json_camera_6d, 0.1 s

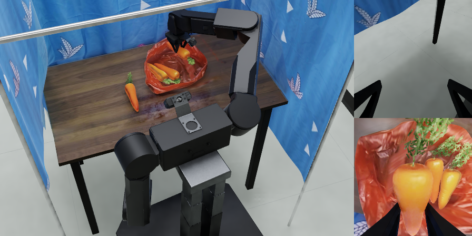R 9 -306 1945, 2 66 75, -77 49 -41, 35. L -84 74 2088, 21 -27 94, 94 33 -12, 99. Base. Camera 1400, 0 -66 -76
{"right": {"position": [0.009, -0.306, 1.945], "rotation": [0.634, 0.569, -0.524, -0.773, 0.488, -0.406], "gripper": 0.035}, "left": {"position": [-0.084, 0.074, 2.088], "rotation": [0.280, -0.903, -0.326, 0.936, 0.332, -0.117], "gripper": 0.099}, "base": [0.000, 0.000, 0.000]}

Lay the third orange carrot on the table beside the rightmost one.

{"right": {"position": [0.009, -0.312, 1.941], "rotation": [0.632, 0.575, -0.519, -0.775, 0.486, -0.404], "gripper": 0.000}, "left": {"position": [-0.084, 0.074, 2.088], "rotation": [0.280, -0.903, -0.327, 0.936, 0.332, -0.116], "gripper": 0.099}, "base": [0.000, 0.000, 0.000]}
